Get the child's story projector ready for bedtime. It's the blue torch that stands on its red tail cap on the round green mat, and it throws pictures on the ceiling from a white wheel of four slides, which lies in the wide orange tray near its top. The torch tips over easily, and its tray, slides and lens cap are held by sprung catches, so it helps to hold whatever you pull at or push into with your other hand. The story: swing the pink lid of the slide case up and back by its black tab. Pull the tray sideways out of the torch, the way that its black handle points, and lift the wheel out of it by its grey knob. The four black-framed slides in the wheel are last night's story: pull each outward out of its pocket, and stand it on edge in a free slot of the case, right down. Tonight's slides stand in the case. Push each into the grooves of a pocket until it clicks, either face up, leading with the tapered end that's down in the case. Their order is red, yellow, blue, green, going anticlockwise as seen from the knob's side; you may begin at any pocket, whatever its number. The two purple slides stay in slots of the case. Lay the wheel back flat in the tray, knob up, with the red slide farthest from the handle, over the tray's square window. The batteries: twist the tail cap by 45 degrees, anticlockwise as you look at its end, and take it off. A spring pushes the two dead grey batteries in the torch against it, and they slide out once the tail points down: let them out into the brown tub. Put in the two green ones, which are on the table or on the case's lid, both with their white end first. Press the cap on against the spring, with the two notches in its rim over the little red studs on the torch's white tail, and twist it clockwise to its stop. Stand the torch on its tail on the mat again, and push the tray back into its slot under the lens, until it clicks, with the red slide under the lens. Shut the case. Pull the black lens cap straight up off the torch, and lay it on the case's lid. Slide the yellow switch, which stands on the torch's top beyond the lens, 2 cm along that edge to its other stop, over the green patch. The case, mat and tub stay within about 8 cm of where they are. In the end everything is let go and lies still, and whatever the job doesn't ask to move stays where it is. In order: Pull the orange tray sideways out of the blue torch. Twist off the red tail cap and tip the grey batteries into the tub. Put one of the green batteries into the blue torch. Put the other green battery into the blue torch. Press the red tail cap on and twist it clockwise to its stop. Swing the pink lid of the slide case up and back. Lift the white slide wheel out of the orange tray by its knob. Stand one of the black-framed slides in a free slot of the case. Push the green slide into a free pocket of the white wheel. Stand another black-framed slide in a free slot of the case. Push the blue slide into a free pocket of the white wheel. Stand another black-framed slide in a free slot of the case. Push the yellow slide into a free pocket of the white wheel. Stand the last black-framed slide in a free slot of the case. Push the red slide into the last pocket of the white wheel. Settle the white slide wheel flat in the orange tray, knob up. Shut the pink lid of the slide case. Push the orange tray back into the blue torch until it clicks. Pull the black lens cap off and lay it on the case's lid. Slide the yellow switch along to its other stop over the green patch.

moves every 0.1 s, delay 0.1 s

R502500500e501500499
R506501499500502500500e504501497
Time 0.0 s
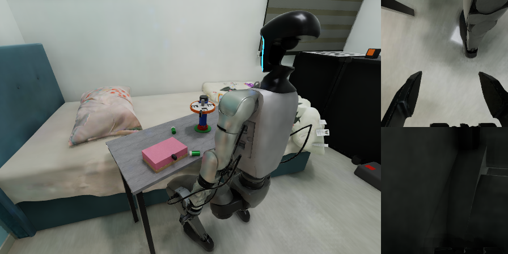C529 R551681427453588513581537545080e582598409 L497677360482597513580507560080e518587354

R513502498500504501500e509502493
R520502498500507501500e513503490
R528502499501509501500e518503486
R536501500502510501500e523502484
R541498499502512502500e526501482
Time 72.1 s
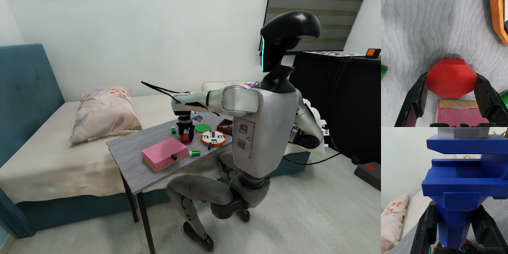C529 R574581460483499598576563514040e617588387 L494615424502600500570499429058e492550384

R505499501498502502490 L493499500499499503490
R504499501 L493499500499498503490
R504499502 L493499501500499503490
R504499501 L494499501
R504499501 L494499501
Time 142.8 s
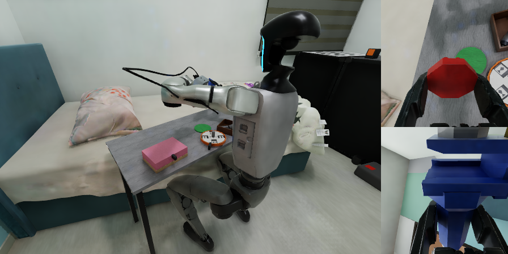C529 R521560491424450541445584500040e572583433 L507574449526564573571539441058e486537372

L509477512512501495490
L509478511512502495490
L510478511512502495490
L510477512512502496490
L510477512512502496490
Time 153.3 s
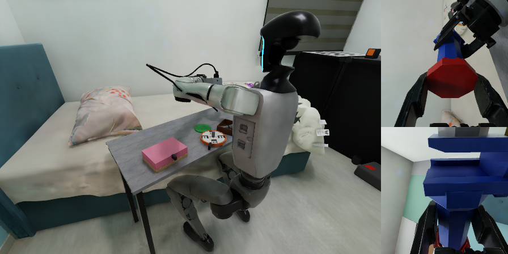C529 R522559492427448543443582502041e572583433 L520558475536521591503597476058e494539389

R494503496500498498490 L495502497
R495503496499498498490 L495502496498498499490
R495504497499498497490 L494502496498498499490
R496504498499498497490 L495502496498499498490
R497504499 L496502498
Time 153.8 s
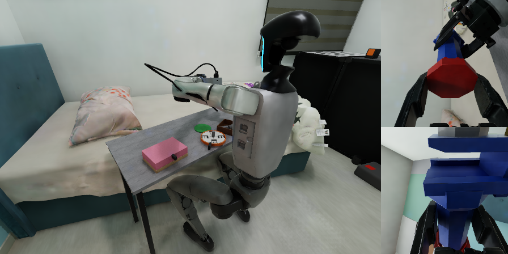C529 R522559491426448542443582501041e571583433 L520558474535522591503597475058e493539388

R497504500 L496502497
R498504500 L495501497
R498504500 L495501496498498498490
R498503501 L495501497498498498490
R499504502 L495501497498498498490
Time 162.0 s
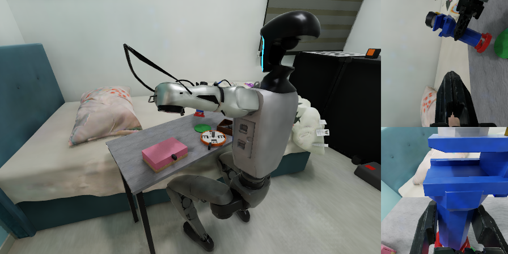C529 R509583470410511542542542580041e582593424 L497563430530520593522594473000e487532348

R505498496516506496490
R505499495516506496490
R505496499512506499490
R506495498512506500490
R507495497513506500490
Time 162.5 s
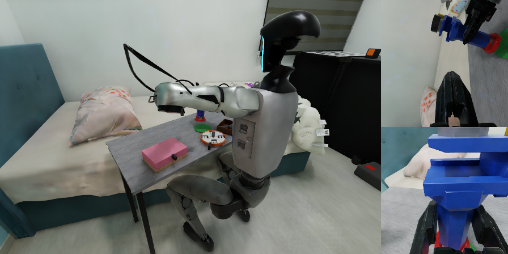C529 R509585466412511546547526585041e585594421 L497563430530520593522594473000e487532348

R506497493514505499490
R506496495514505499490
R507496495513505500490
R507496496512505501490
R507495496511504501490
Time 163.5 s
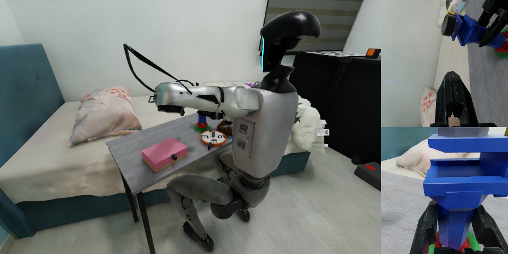C529 R510590456413507548549502587041e590597415 L497563430529520593522594473000e487532348

R506499505504504503490
R506500505504504502490
R506497506504504503490
R506497506504504503490
R506497506503504503490
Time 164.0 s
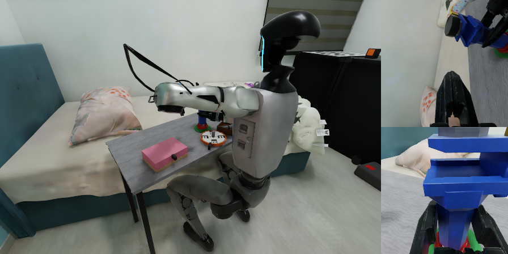C529 R510592456413506549549500587041e591597414 L497563430529520593522594473000e487532348

R505498506503504503490
R505497506503504503490
R505497506503504503490
R505496505503503504490
R505496505503503504490
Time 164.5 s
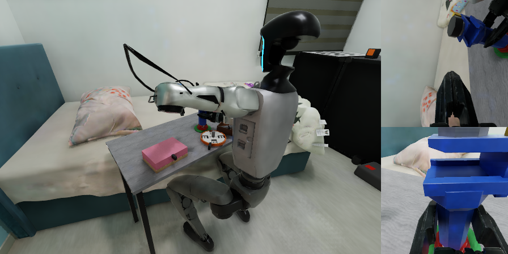C529 R510594456413507549550500587041e591597414 L497563430529520593522594473000e487532348

R505496505503503504490
R505496505502504503490
R505497505502504502490
R505498505502503502490e503499501
R505499505502503502490
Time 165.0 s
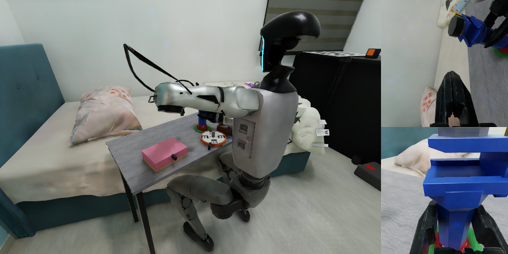C529 R510594456413505549549500587041e591597414 L497563430529520593522594473000e487532348

R504500505502503503490
R505501506501504502490
R505501505501504502490
R505502505501504501490
R505502505501503501490
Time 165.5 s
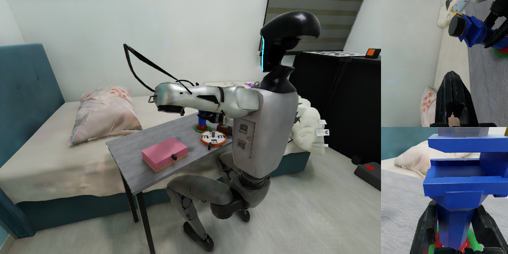C529 R510594456413503549549500587041e591597414 L497563430529520593522594473000e487532348

R506502505500503501490
R506502505500503500490
R506502505500504500490
R506502505501504500490
R506502505501503500490
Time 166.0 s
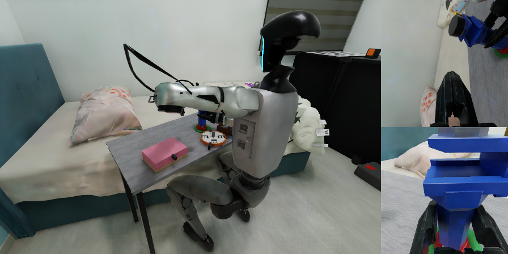C529 R510594456413503549549500587041e591597414 L497563430529520593522594473000e487532348

R506502505500503500490
R505502505500503501490
R506502505500503500490
R506502505501504500490
R506502505501504500490
R506502505501504500490
R506502505500503500490
R506502505500503500490
R505502505500503500490
R506502505501504500490
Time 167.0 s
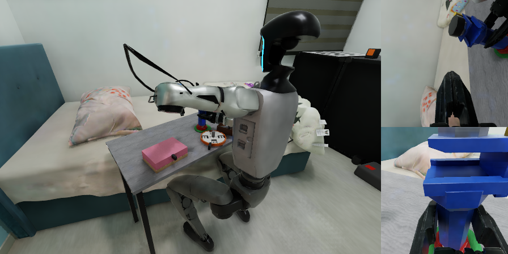C529 R510594456413503549549500587041e591597414 L497563430529520593522594473000e487532348

R506502505501504500490
R506502505501503501490
R506502505500503501490
R506502505500503500490
R506503505500504500490
R506502505501504500490
R506502505501504500490
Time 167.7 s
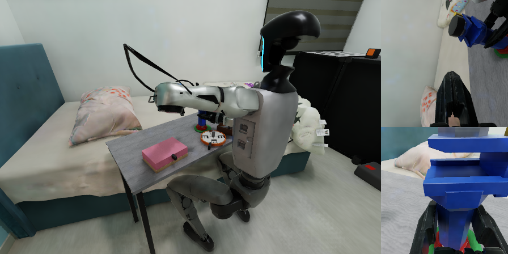C529 R510594456413503549549500587041e591597414 L497563430529520593522594473000e487532348

R506502505500503500490
R506502505500503500490 L500501500e500501500
R506502504500503500490 L501504499499500498500e500502500
R506502505501504500490 L502507498498500496500e499505500
R506502505501504500490 L504510498497500493500e499507500
R506502505500503501490 L506512497496500490500e498510499
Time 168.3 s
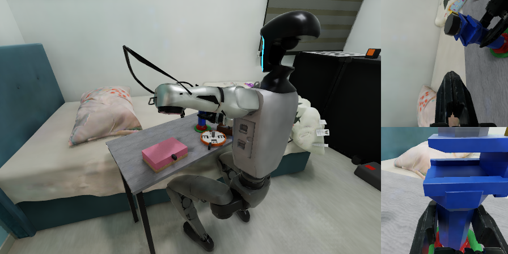C529 R510594456413503549549500587041e591597414 L498567429530523593526592469000e487534347

R506502505500503500490 L507513496495500487500e498513498
R506502505500503501490 L507515495494499485500e499515497
R506502505501504500490 L508514494495499483500e500517496
R506502505501504500490 L508515493495498481500e501518494
R506502505501504500490 L507515490495497479500e502520491
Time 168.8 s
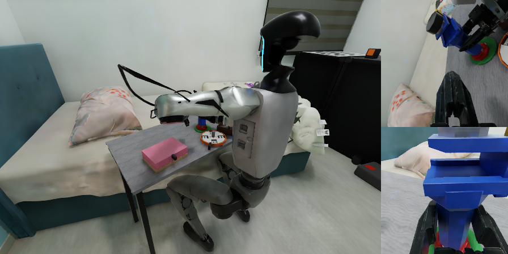C529 R510594456413503549549500587041e591597414 L501577425533526591547579460000e487540345

R506502505500503500490 L506514489495496478500e504521488
R506502505500503500490 L505512487496495477500e506521485
R506502504500503500490 L503510486496493477500e509520483
R506502505501504500490 L500509484497492477500e511519481
R506502505501504501490 L497507481498490477500e514518479
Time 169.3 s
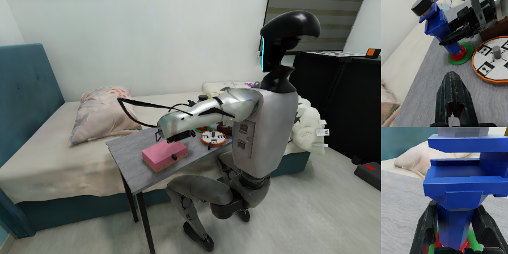C529 R510594456413503549549500587041e591597414 L503587417532525591575552459000e490549338

R506502505501503501490 L495506479499489478500e517516477
R506502505500503500490 L491505476500488479500e519513475
R506502505500503500490 L489504475500487481500e521511475
R506502505500504500490 L486503471500485482500e523507475
R506502505501504500490 L484502469500484484500e525503474
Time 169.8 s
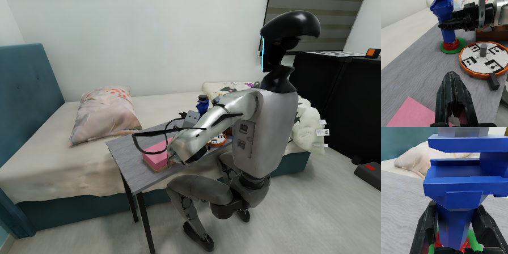C529 R510594456413503549549500587041e591597414 L500592404521521595594522475000e499555327

R506502505501504500490 L483501466501483486500e526500476
R506502505500503500490 L483500465500483489500e526497477
R506502504500503500490 L484500463500484491500e526494479
R506502504500503500490 L485498463499485493500e525492482
R506502505501504500490 L486497463499485494500e524490484
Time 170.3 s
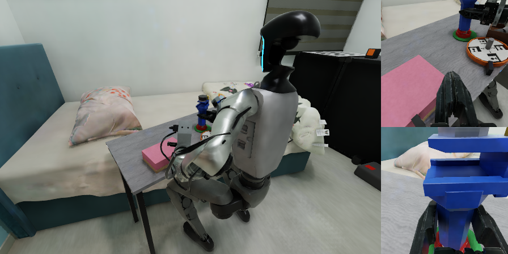C529 R510594456413503549549500587041e591597414 L493594388500522598600505499000e510554318

R506502505501503501490 L488497464498486496500e522488486
R506502505500503501490 L490496468499488497500e520489489
R506502505500503501490 L492496471498490498500e517490491
R506502505500504500490 L494496475498491498500e515491493
R506502505501504500490 L496497481499493499500e511492495
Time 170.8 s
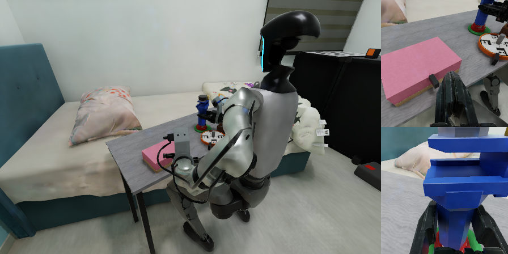C529 R510594456413502549549500587041e591597414 L489593374484527595599501516000e518550313

R506502505501504500490 L498497488500496499500e507495497
R506502504500503500490 L500498494e504497498
R506502505500503500490 L501500495
R506502505500503500490 L502501497
R506502505501504500490 L502501497
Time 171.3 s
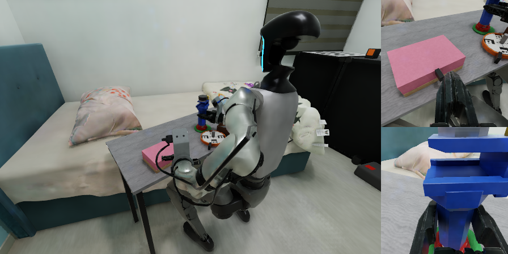C529 R510594456413503549549500587041e591597414 L488592372482526595598501519000e520548312

R506502505501504500490 L502501497
R506502505501503500490 L502501497
R506502505500503500490 L502501497
R506502504500503501490 L502501497
R506502505500504501490 L502501497
R506502505501504500490 L502502497
R506502505501504500490 L502501497
R506502504500503500490 L502501498
R506502504500503500490 L501501498
R506502505500503500490 L501501498
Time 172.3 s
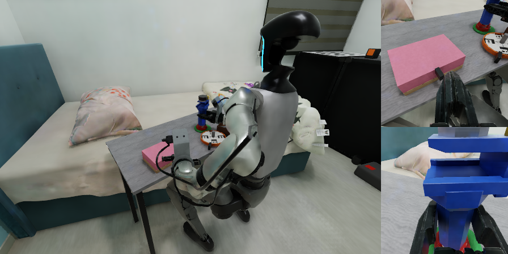C529 R510594456413503549549500587041e591597414 L488592372481527595598501519000e520548312

R506502505501503500490 L501501498
R506502505501503500490 L502501498
R506502505501503500490 L502501498
R506502505500503501490 L501501499
R506502505500503501490 L502501498
R506502505501504500490 L502501498
R506502505501504500490 L502501499
R506502505501504500536 L501507499
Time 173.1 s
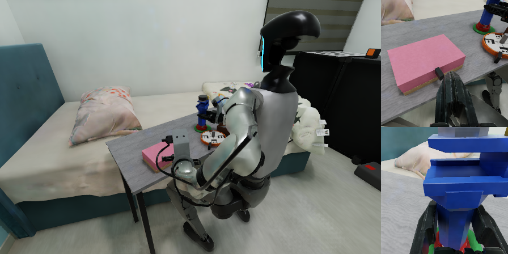C529 R510594456413503549549500587041e591597414 L488592372481527595598501519000e520549312

R506502505500503500536 L501513499
R506502505500503500531 L502519499
R506502505500503500512 L504521498
R506502505501504500500 L504521498
R506502505501504500500 L504517498
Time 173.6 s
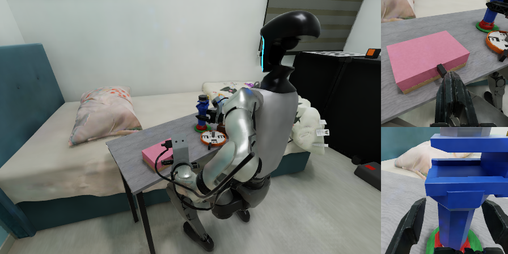C529 R510594456413503549549500587075e591597414 L487598372480525595598500521000e521555313

R505502504501503500500 L504517498
R505502504 L504517499
R505502504 L503519499
R505503504 L504520499
R505503504 L504521498
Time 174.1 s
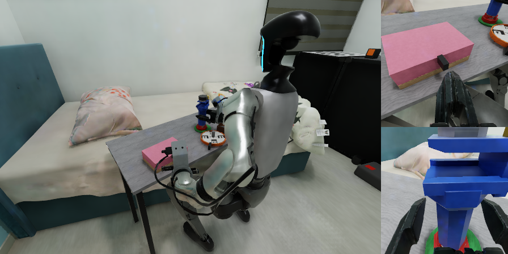C529 R510594457413502550550500587075e591597414 L487605373480525595598500521000e521561315

R504503503 L504517498
R504503503 L504511498
R505503503 L505505498
R510503500 L505503499
R515503497 L505502499
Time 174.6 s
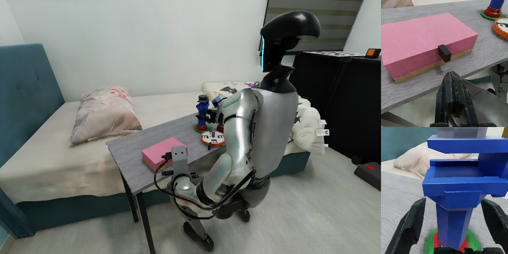C529 R511594456413502550550500587075e592597413 L487608373480526594598500521000e521564317

R518502495 L505502499
R518501495 L505502500
R518500495 L505502500
R518500495 L505502500
R518499495 L505502500
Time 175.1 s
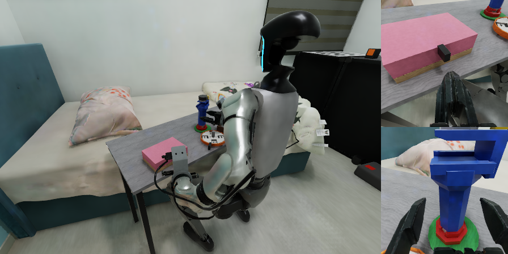C529 R517595452413503550550500587075e598597410 L487608373480526594598500521000e521564317

R518499494501501500500 L505502499
R519500494 L505502500
R516500496 L504502500
R513501493502497496500 L504502499
R511502490503493493500 L504502499
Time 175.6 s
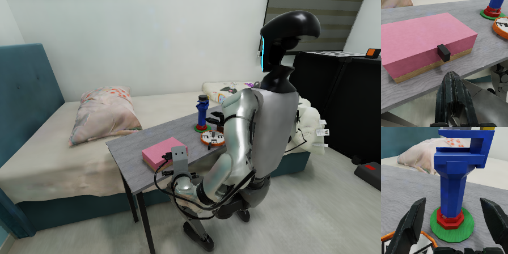C529 R522594449412503548548498588075e604595408 L487608373480526594598500521000e521564317

R510504491503493492500 L504502499
R507505490503491491500 L504502500
R506506488503489489500 L504502500
R506506492502492491500 L504501500
R504506491503491491464 L503501500
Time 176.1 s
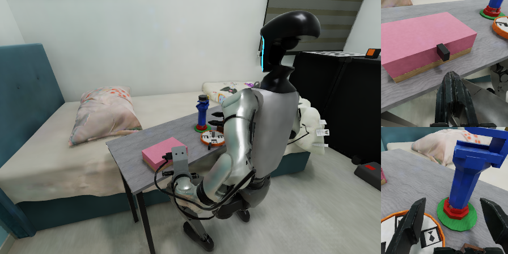C529 R524596443406514532530487594075e609592413 L487609372480526594598500520000e521564317

R503507490504488489464 L503501500
R503508488505485486477 L504501500
R502509486504484485495 L503501500
R501509487504485485500 L503501500
R500509488504485485500 L503501500
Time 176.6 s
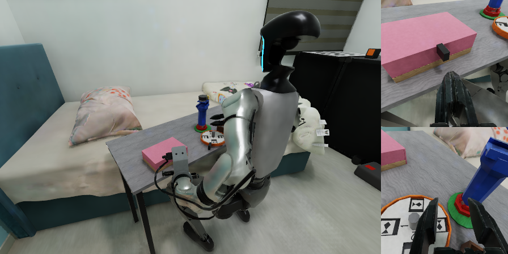C529 R523597437405530511504476597041e610587421 L487609372480526594598500520000e521564317

R500509490504485485500e495485525 L503501500
R501510491503485484500e493484525 L503501500
R502510491503486483500 L503501500
R502510491502486483500 L502500500
R503508497501492488500
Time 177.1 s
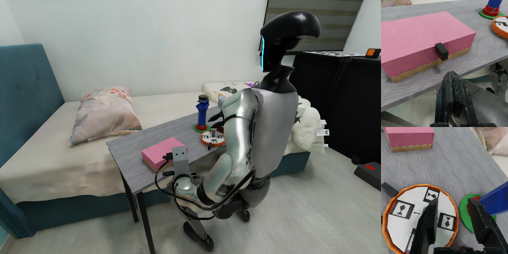C529 R522599431414550490472472592041e606581432 L488609372481527594598500520000e521564317

R504508499501493488500
R503507500502492486500
R503504499503489483500
R505506499503490481500
R506506499502491480500
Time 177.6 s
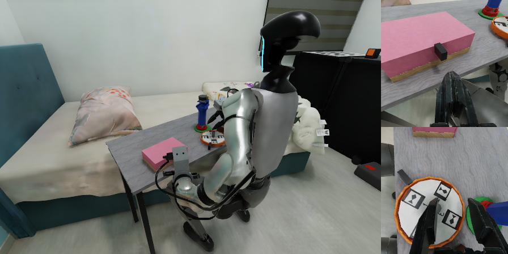C529 R523600428430568478450476583041e598575439 L488609373481526595598500520000e521564317

R506505500503492480500
R504504502502496486500
R504504503502498488500
R503502505503499489500
R501499506504498489500
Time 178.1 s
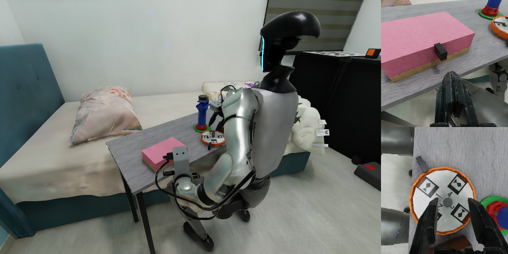C529 R526601425452583473435487575041e589568444 L488609373481527595598500520000e521564317

R501499507504499490500
R501499507503501491500
R500498508503501493500
R499498508503501494500
R498497508504501495500
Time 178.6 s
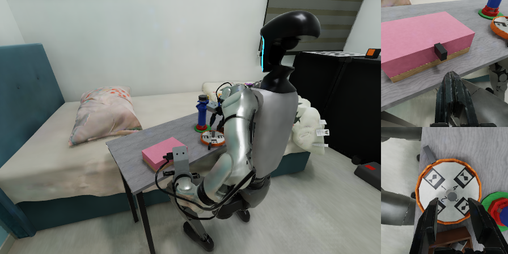C529 R528601425467591475430494571041e583562446 L488609373481527595598500520000e521564317

R497497507503502497500
R497497507503502498500
R496497507503502498500
R496496507503502497500
R496496507503502497500
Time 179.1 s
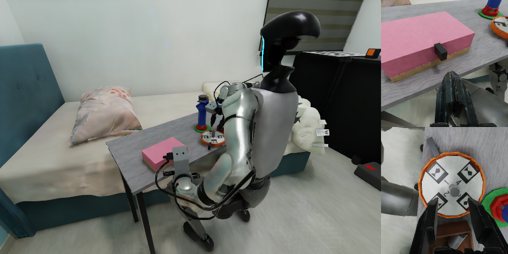C529 R529600425476595478428498569041e579559446 L488609373481527595598500520000e521564317

R496496508504502497500
R496496507504502497500
R496496507503502497500
R495497507502502499500
R494497506501502502500
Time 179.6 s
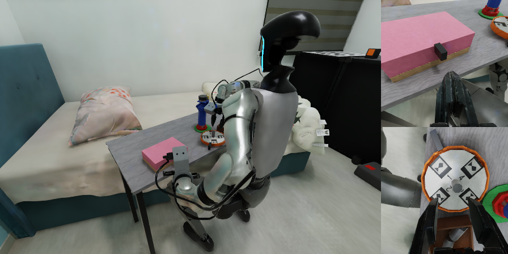C529 R531600426485597481427502568041e576556446 L488609373481527595598500520000e521564317

R493497506501502504500
R492496505501502504500
R492496506501503504500
R492497506501503504500
R491496506501503504500
R491496506501502504500
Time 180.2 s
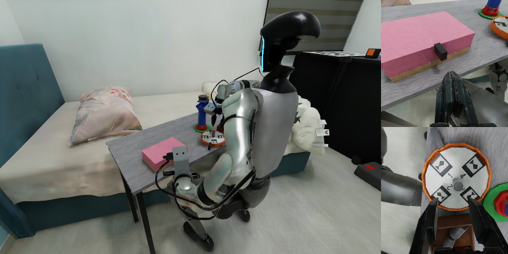C529 R531600426486597481427503568041e576555446 L488609373481527595598500520000e521564317

R492496506501502504500
R492496506501502504500
R492496506501502504500
R491496506501503504500
R491496506501503504500
R492496506501503504500 L497502504
R492496506501502505500 L494503509
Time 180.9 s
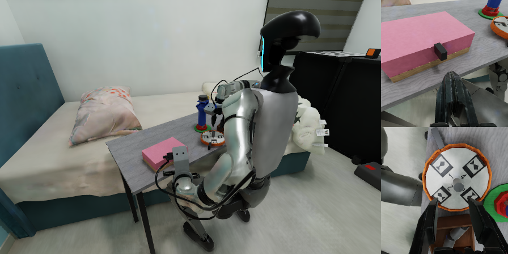C529 R531600426486597481427503568041e575555446 L488609373481527595598499520000e521564317

R491496506501502505500 L491504513
R491496506501502505500 L493504509
R491496506501502504500 L493504509
R491496506501503504500 L492505510
R492496506501503504500 L490505513
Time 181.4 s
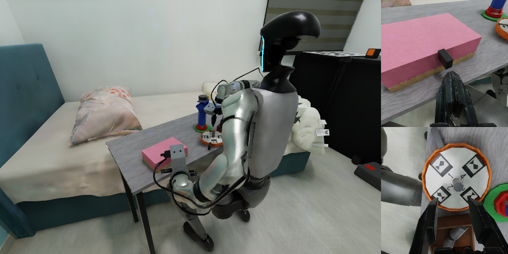C529 R531600426486597481427503568041e576555446 L485610378481526595598499519000e519566319

R492496506501502504500 L493504509
R492496506501502504500 L496496505500501501500
R491496506501502504500 L497488503500502501500
R492496506501503504500 L498482504501504501500
R492496506501503504500 L496478505502504501500
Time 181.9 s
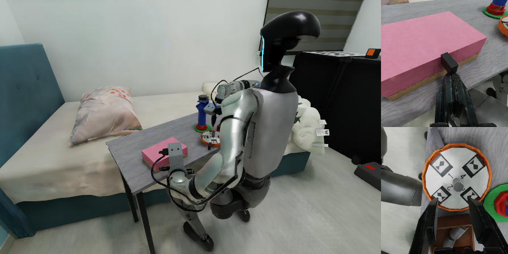C529 R531600426486597481427503568041e575555446 L484610379485530594599499516000e516565319

R491495506501502505500 L495476506503504502500
R491496506501502505500 L494476506504505502500
R491496506501502505500 L494476506504505502500
R491496506501503504500 L494476506503504501500
R492496506500503504500 L494476505503504501500
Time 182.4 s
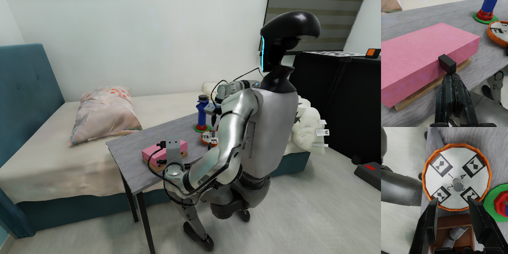C529 R531600426486597481427503568041e575555446 L484602380493530595600499507000e513559318

R492496506500503504500 L493477507503504501500
R492495506501502504500 L492477507503504501500
R491495506501502505500 L492477508503505502500
R492496506501502504500 L491476508504505502500
R492496506501503504500 L491477508503504502500
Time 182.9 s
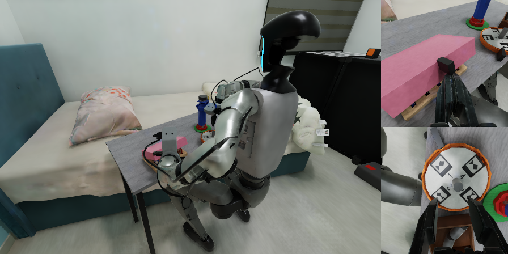C529 R531600426486597481427502568041e575555446 L483595381501530595600499499000e510554318

R492496506501503504500 L490478509503503501500
R492496506501503504500 L489478510503502501500
R491496506500502504500 L489479510503501501500
R491496506500502504500 L488478511504501502500
R492496505501502505500 L489478511504501502500
